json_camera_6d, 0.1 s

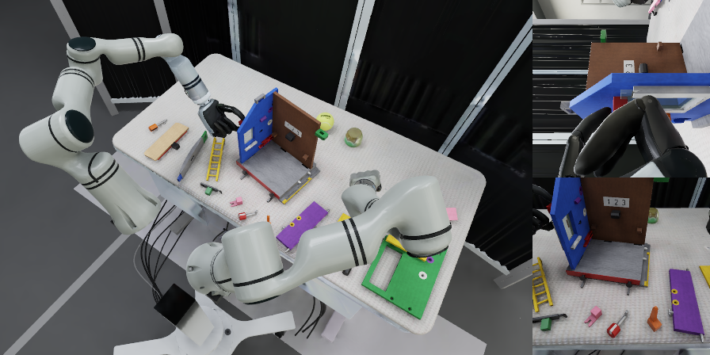R 272 79 1002, -11 75 66, 13 -64 75, 39, tips -18 93 114, -33 126 135, -29 87 77, -41 86 60, -60 81 54. L -67 -169 1065, 100 -1 2, -1 55 83, 24, tips 16 95 110, 41 115 137, 36 84 80, 48 85 63, 64 81 53. Camera 976, 0 -55 -83
{"right": {"position": [0.272, 0.079, 1.002], "rotation": [-0.986, -0.166, 0.029, 0.131, -0.644, 0.754], "gripper": 0.039, "thumb": [-0.018, 0.093, 0.114], "index": [-0.033, 0.126, 0.135], "middle": [-0.029, 0.087, 0.077], "ring": [-0.041, 0.086, 0.060], "little": [-0.060, 0.081, 0.054]}, "left": {"position": [-0.067, -0.169, 1.065], "rotation": [0.014, 0.833, -0.554, -0.011, 0.554, 0.833], "gripper": 0.024, "thumb": [0.016, 0.095, 0.110], "index": [0.041, 0.115, 0.137], "middle": [0.036, 0.084, 0.080], "ring": [0.048, 0.085, 0.063], "little": [0.064, 0.081, 0.053]}}

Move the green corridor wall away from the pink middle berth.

{"right": {"position": [0.276, 0.084, 1.000], "rotation": [-0.985, -0.164, 0.046, 0.143, -0.646, 0.750], "gripper": 0.043, "thumb": [-0.017, 0.094, 0.114], "index": [-0.033, 0.126, 0.135], "middle": [-0.029, 0.087, 0.077], "ring": [-0.041, 0.086, 0.060], "little": [-0.060, 0.081, 0.054]}, "left": {"position": [-0.070, -0.171, 1.065], "rotation": [0.013, 0.831, -0.556, -0.009, 0.556, 0.831], "gripper": 0.030, "thumb": [0.016, 0.095, 0.110], "index": [0.041, 0.114, 0.137], "middle": [0.036, 0.084, 0.080], "ring": [0.048, 0.085, 0.063], "little": [0.064, 0.081, 0.053]}}
